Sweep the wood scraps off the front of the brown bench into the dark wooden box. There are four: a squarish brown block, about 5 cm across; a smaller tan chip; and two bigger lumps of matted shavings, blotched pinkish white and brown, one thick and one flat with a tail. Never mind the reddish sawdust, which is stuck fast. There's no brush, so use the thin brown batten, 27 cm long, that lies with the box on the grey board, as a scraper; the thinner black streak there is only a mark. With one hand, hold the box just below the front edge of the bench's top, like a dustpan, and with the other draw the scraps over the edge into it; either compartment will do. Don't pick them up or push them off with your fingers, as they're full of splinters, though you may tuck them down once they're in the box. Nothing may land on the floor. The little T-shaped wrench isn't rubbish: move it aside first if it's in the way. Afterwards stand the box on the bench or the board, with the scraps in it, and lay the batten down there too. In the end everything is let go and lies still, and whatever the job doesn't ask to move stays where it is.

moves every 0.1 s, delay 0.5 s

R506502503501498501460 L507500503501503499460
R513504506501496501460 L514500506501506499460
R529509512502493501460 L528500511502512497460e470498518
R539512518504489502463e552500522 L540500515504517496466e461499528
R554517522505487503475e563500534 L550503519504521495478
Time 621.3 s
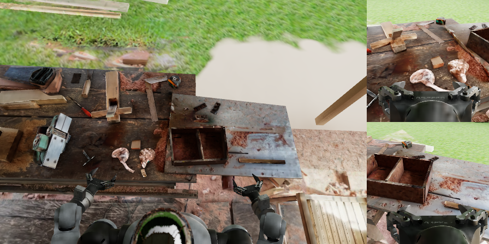C565 R583791309483558580597496523102e571753163 L413793317525559577595501469102e403744169

R561521524505485504487 L556503522505524494489
R562522524504485503500 L558501524505525493500
R561522523502486501500 L557503524504524494500
R554519519499485498500 L557503523505524495500
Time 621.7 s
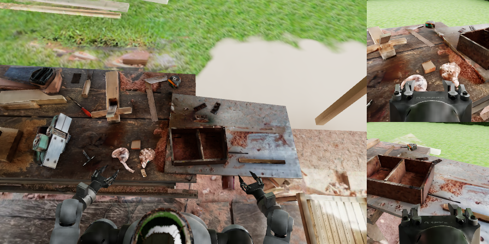C565 R588793313474554580595498533056e580755169 L421792321536555575590500456056e395744175

R548516515497485494500 L557503522505525495500
R539511510495485490500 L556503515502523500500
R533510506493484486500 L555503510500520505500
R529507505492484485500e533462543 L558499498499517511500
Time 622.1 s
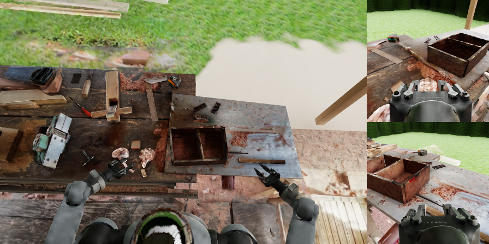C565 R608799324452546575584498554037e604754188 L445792331565545561569497428040e378750197

R527505505492484485500e527464542 L557497491498515516500
R525506502493485486500 L555492485498513516500
R522505503494487488500 L550492484498511516500
R518503505495489490500 L543496484498510514500e490438585
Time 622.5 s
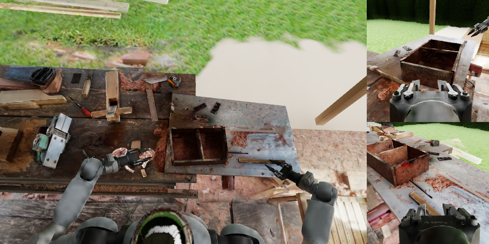C565 R624805329441555560568493573037e621747210 L469793339584541537540500408040e371756228

R514501506497491492500e505490527 L532501490500508513500
R513501505497491492500e505488523 L526509491499506514500e505412579
R515503501495491491500 L525509492499506514500e521417574
R517505504495488489500 L527514495500505513500e535431566
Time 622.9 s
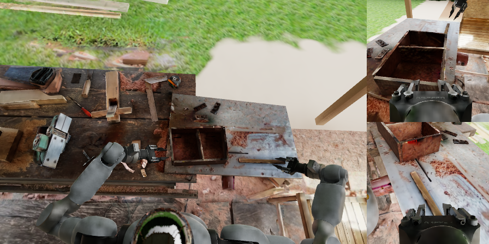C565 R635808331443572540547488588037e630737227 L492792336578560518522501402040e374757256

R518509505494485487500 L529518496500505512500e546449556
R519511503493486488500 L520519497500503507500
R518511503494488489500 L512515503501501503500
R514510502496492492500 L504510501e510489509
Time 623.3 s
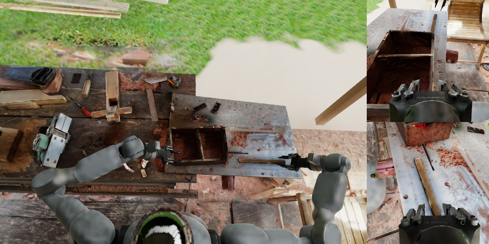C565 R641809332449582527532488594037e630734238 L507791331570571508511500401040e374733287

R508507502498495496500 L502504500e507482507
R504504500 L499501503
Re501495502
hold
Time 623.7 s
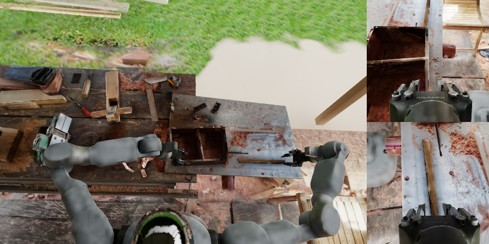C565 R648813333460591511510492599037e630729250 L517797330560580504505501400040e386715307

R502500498
hold
hold
hold
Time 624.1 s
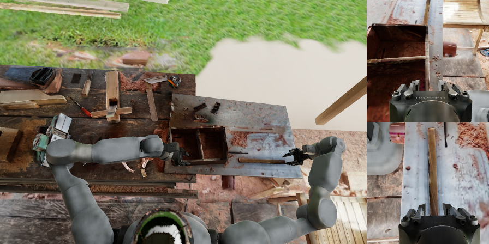C565 R650815334465593507503494600037e629729256 L518799330560580503505501400040e389712309

hold
R500505501 L504506500
R499509501 L509512500
R498517501 L516524500
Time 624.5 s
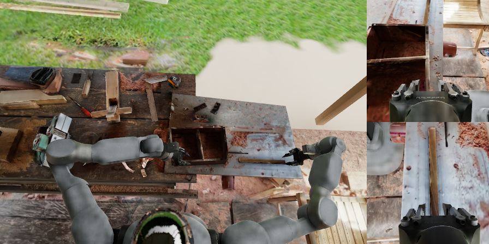C565 R651816334465594506503494600037e629728256 L518799330560580504505501400040e389712309

R497523501 L521532501e529503515
R497523501 L520533501e530500515
R498520500e497500510 L515528504
R500513499e499496507 L510519504
R502507497 L505512500
R500502500500500500463 L502505501500499500460e508491504
